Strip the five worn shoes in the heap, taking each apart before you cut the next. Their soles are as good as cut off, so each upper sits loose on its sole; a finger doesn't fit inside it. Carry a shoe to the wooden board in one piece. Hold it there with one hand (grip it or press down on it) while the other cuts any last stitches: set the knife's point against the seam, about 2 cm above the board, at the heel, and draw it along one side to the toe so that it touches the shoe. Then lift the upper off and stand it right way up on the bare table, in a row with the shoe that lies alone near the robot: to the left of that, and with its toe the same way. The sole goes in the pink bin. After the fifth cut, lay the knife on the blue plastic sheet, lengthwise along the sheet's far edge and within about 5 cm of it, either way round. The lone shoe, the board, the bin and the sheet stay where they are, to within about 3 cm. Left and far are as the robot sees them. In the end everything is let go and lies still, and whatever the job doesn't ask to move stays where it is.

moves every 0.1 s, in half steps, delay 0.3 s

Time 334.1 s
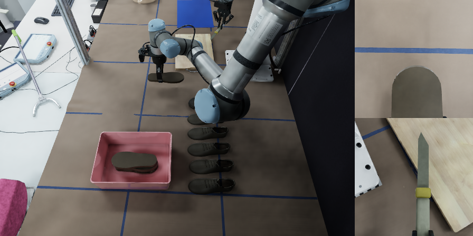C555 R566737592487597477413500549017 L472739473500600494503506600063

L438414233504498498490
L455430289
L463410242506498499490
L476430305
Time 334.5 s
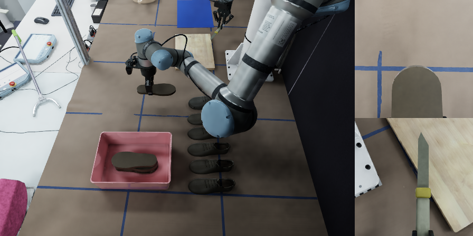C555 R566737592487597477413500549017 L463732448501600494502506600063

L489418284508498501490
L499420293508498503490
L506430325508500503490
L507448373506500503490
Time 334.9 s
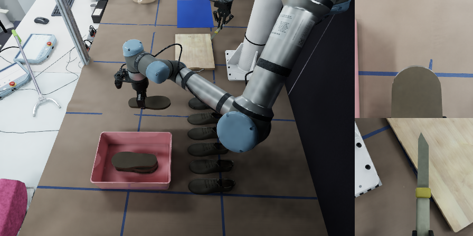C555 R566737592487597477413500549017 L459723420501600496501504600063

L507466423
L504482459
L502490482
L501494494
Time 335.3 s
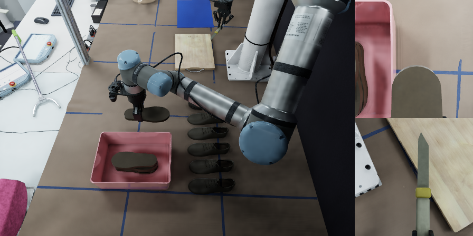C555 R566737592487597477413500549017 L459715400500600499501501600063

L500496498
hold
hold
L489512487
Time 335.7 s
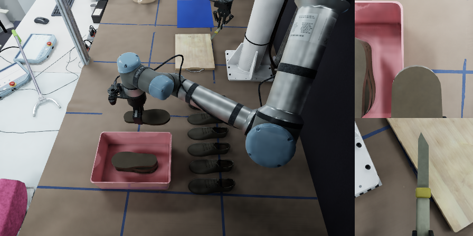C555 R566737592487597477413500549017 L460714398500600500501500600063

L467538451
L439574397
L418606343
L414626303
L433602337
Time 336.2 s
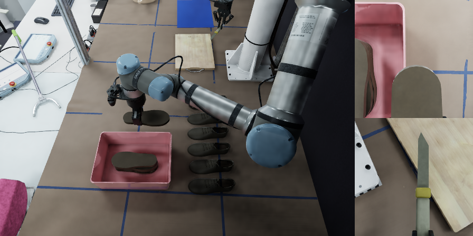C555 R566737592487597477413500549017 L458716395500600500501500600063

L447596338
L464574371
L478552408
L487532441
